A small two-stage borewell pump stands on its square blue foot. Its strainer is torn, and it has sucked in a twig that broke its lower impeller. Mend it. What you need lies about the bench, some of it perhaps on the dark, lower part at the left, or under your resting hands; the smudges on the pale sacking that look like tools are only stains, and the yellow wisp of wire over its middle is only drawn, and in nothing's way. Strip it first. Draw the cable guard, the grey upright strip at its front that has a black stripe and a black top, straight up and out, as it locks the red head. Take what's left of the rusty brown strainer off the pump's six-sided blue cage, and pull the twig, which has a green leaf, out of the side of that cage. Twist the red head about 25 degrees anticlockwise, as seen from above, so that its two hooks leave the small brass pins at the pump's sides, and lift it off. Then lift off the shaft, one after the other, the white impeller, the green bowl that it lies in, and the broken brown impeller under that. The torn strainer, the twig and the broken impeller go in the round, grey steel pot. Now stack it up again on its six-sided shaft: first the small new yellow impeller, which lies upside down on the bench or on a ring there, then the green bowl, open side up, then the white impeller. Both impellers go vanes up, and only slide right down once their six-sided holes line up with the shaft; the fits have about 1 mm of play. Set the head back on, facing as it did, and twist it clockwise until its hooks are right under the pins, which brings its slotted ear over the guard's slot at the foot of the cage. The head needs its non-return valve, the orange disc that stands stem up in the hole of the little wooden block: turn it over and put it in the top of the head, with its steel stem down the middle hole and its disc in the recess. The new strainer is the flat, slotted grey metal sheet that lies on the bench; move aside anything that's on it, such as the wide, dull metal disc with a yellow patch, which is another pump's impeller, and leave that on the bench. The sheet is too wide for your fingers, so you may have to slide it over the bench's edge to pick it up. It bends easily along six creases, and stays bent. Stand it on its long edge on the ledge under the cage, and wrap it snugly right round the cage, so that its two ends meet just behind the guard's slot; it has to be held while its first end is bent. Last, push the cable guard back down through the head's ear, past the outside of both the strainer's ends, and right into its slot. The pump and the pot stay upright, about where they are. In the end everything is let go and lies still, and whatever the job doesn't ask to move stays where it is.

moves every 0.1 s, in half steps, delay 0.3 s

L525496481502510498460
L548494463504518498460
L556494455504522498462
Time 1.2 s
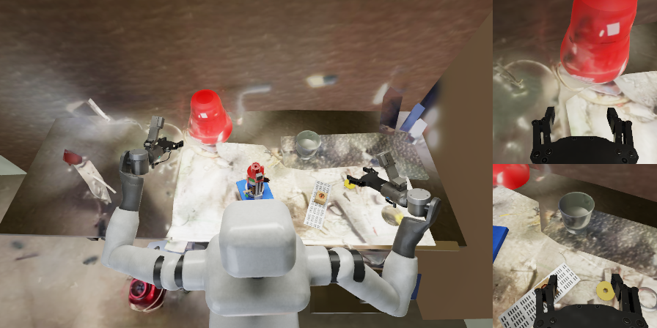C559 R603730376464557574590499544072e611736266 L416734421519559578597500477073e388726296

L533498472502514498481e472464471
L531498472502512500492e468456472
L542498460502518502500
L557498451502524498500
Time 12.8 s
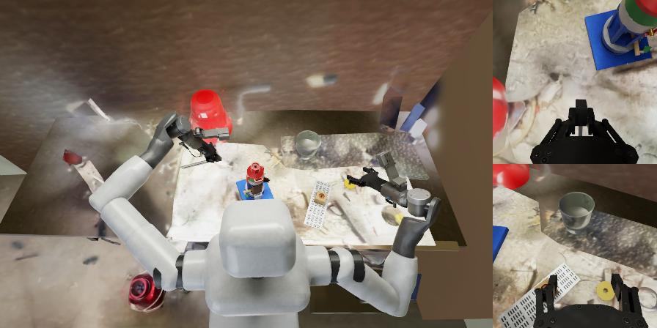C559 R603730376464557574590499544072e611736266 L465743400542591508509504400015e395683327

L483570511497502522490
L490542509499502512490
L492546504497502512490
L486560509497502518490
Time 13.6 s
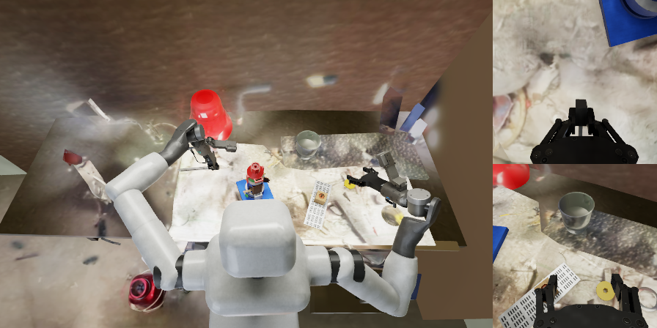C559 R603730376464557574590499544072e611736266 L461766403521598502505501400015e404684335

L496534502500500504490
L498526502
L500520502
L498518502
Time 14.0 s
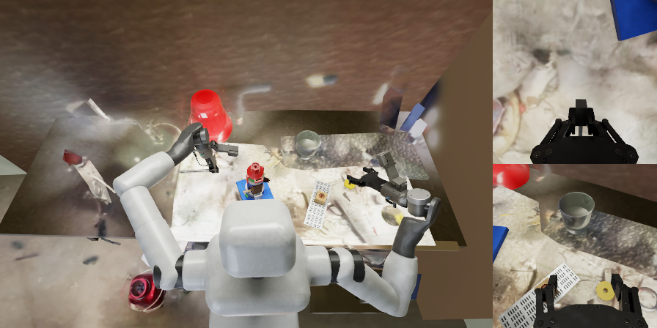C559 R603730376464557574590499544072e611736266 L459774403515599500503500400015e408684338

L498516500e508494504
L500514500e508492506
L498512504
L500512504
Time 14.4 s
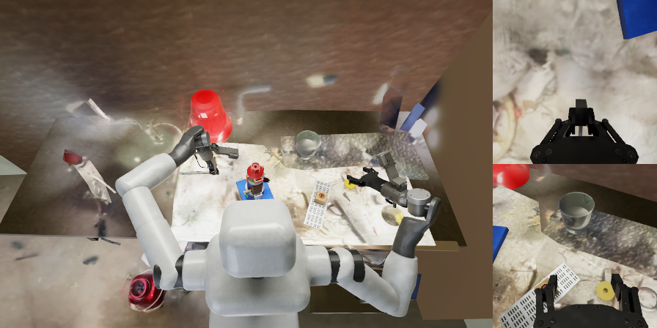C559 R603730376464557574590499544072e611736266 L459779403515599500504500400015e409686339

L502510500
L500504500500500500518
L502500502500500500518
L500500502500498500515
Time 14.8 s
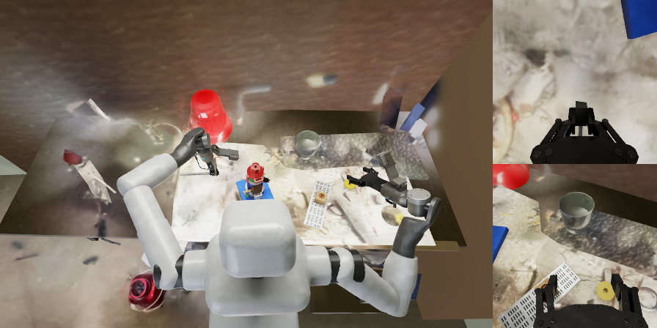C559 R603730376464557574590499544072e611736266 L459781404514599501503500400015e410686339

hold
hold
hold
hold
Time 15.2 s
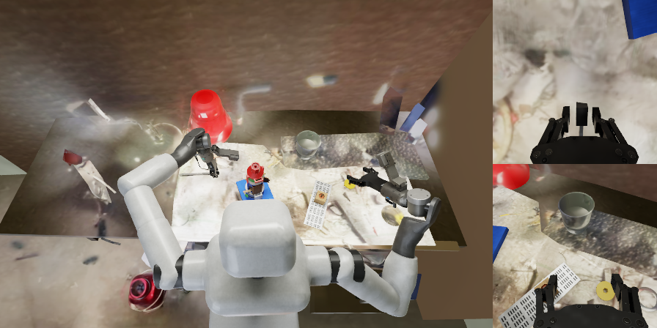C559 R603730376464557574590499544072e611736266 L459782404514599501503500400031e411686339

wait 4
L496454494
L489408489
L507416478505496484500
L526450461508492470500
L533476442506490466523
L541482438506490464523
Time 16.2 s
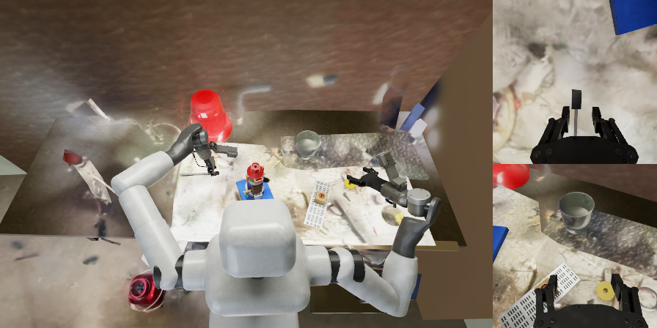C559 R603730376464557574590499544072e611736266 L458772402516599501505500400032e406682336

L526492457503494478515
L524492457503494480500
L537486448506490470500
L524492457503494478500
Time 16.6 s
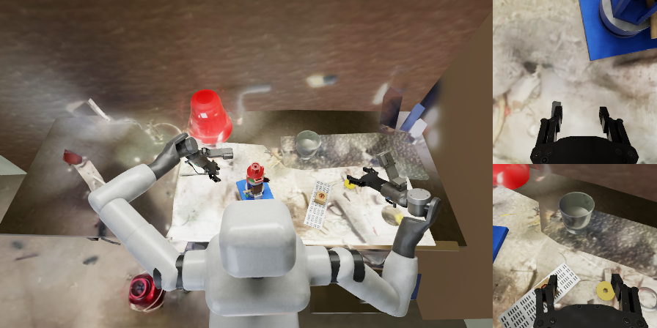C559 R603730376464557574590499544072e611736266 L465766392538592508513503401053e393684324

L526492455503494480500
L537484448506490470500
L526492455503494478500
L520494461503496482500
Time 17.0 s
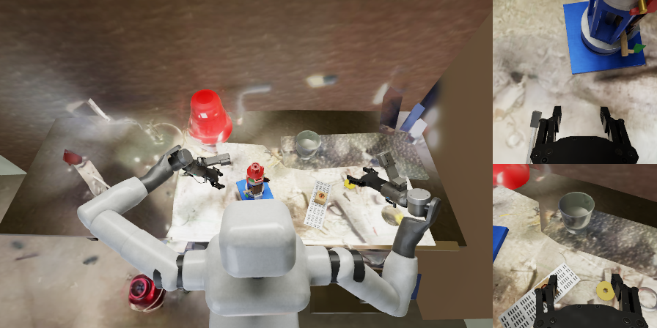C559 R603730376464557574590499544072e611736266 L470763384552584513520503402055e385688315

L528488460505494478500
L526492455503494478500
L516496471501496488500
L513498477501498490500
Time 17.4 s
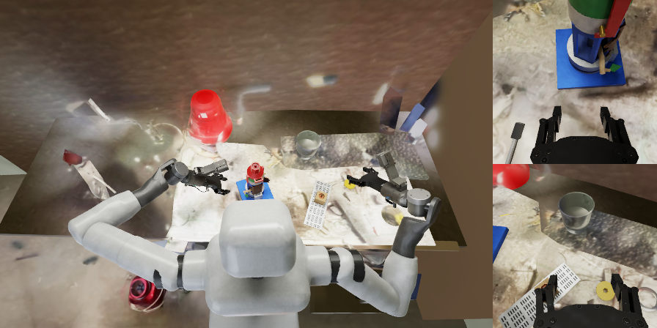C559 R603730376464557574590499544072e611736266 L476761376565573520526503403055e380691305

L515496477501498488500
L513498477501496490500
L511498479502498492500
L511498481500498492500
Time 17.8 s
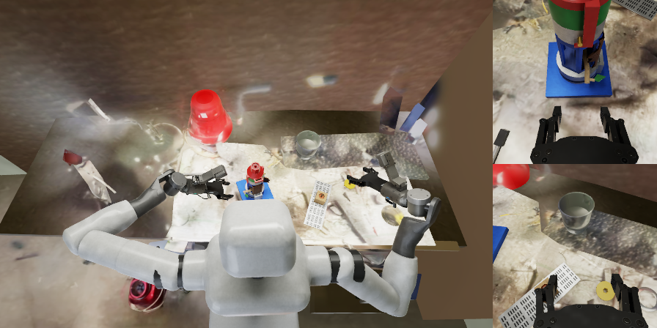C559 R603730376464557574590499544072e611736266 L479759371572566524529502404055e378692299

L509498483500498492500
L509498483502498492500
L509498485502498492500
L507498488
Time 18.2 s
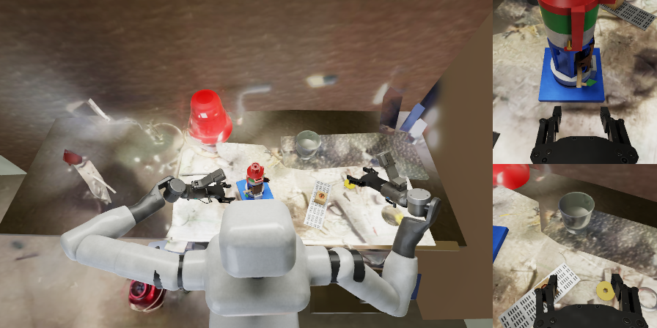C559 R603730376464557574590499544072e611736266 L481759368575561526532501405055e377692296

L504500492
L504500496
L502500498
L502500496
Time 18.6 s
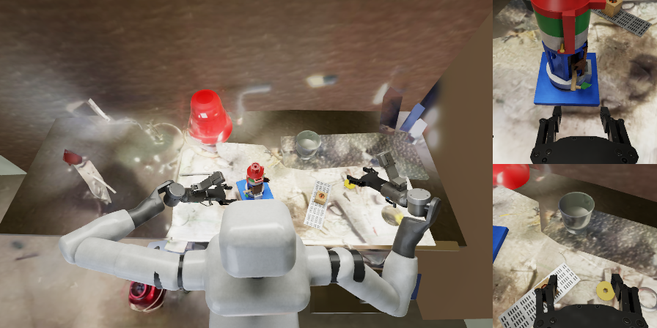C559 R603730376464557574590499544072e611736266 L483758366577558527533501406055e377692294

L504500496
L504500496
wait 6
R496502502e500500502
R480504509500492500500e502500508
R459508516502484502500e505500516
R441510523504478502500e507500522
R428516530504472502500e508498530
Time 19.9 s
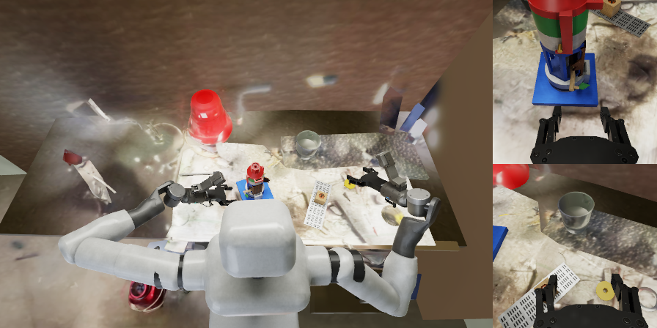C559 R602730377464557574589498545072e611736266 L483758365577557527533501406055e377692294

R414518531504468504500e510496538
R403520529504466504500e510496540
R395522524504462504500e512492543
R391524518504460506500e512490543
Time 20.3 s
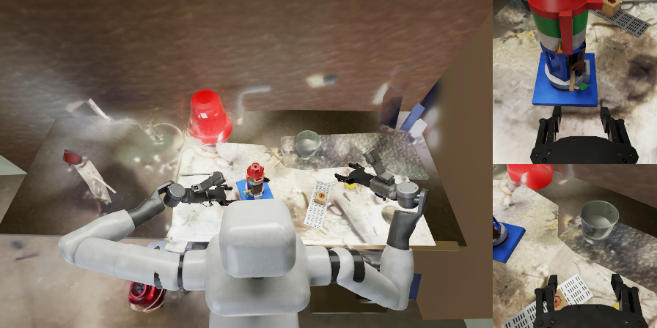C559 R592732381452555569582498558072e612736270 L483758365577557527533501406055e377693294

R392528512504462506500e512488543
R396530506502464504500e512486543
R402532497502464504500e512482543
R409532493502466504500e512482539
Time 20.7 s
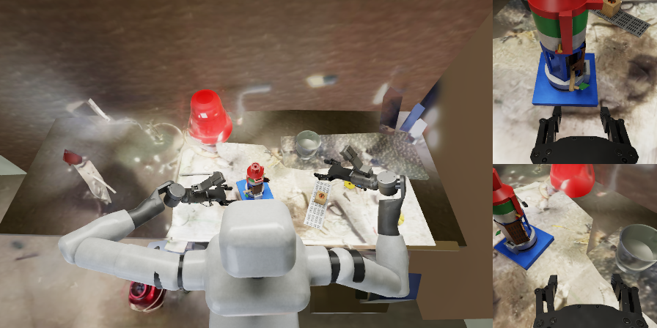C559 R570736386434550556563498578072e615735278 L483758365577557527533501406055e377693294

R419534488500472504500e512480535
R431534486500474504500e510480532
R443534483498478504500e510480528
R455532484498482504500e509482524
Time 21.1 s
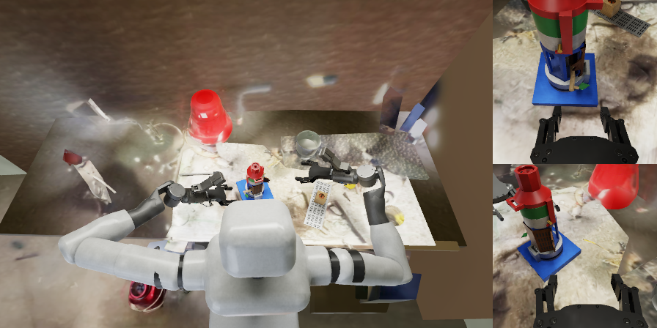C559 R548743385418546536539497592072e617731287 L483758365577557527533501406055e377693294

R467530484498486502500e507484520
R477526487498490502500e507486516
R483518491498492502500e505488512
R492512496e502494508
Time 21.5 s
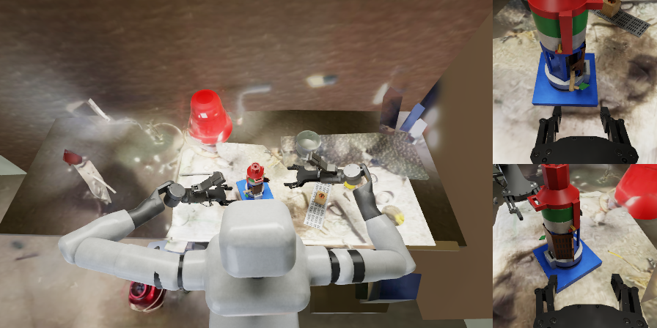C559 R537749381412543523524498597072e619728293 L483758365577557527533501406055e377693294

R498504500e500498502
hold
hold
hold
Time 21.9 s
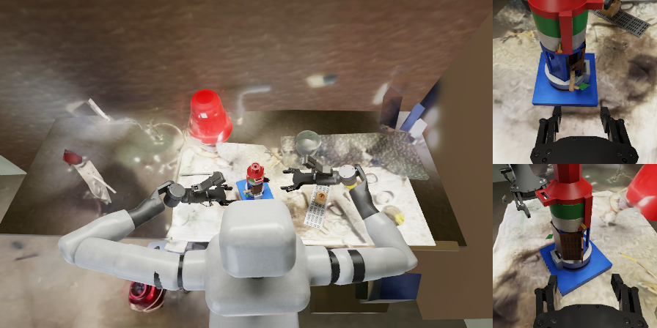C559 R533752379411542518520500598072e620726295 L483758365577557527533501406055e377693294

hold
R490504505500500500460
R480510505500500500460
R472512504500500500469
R472512504500500500488
R474510501
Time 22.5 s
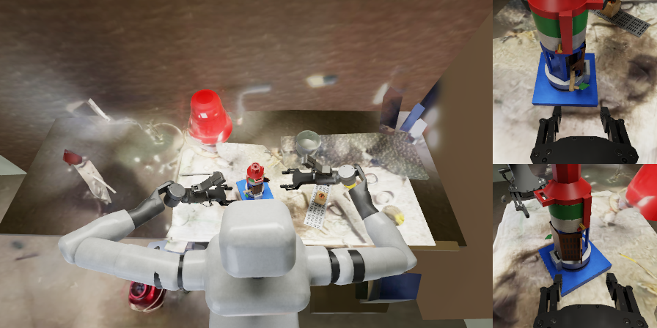C559 R533752380411542518520500598059e620726295 L483758365577557527533501406055e377693294

R476508501
R478506501
R480506501
R482506501
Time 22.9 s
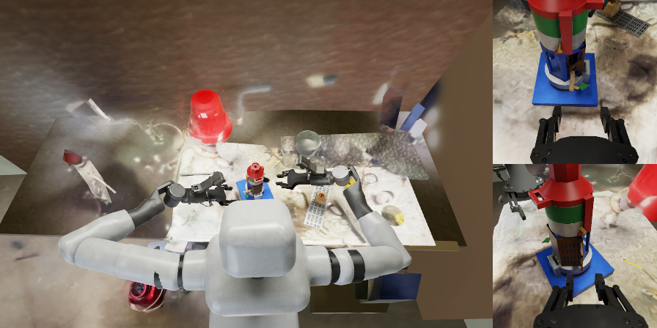C559 R528755381411542518520500598029e617729297 L483758365577557527533501406055e377693294

R484506501
R484506501
R486506501
R488506501
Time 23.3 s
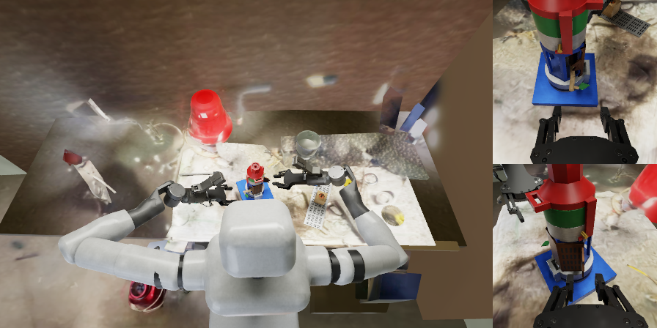C559 R524756381411542518520499598029e616731298 L483758365577557527533501406055e377693294

R490506503
R490504503
R490504501
R490504501
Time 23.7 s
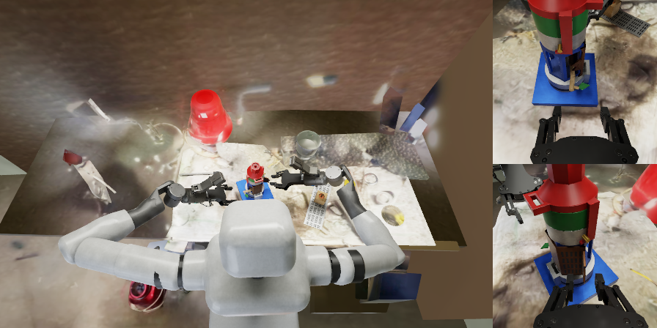C559 R522757382411542518520499598029e614732299 L483758365577557527533501406055e377693294

R490504501
R490504501
R490506501
R490506501
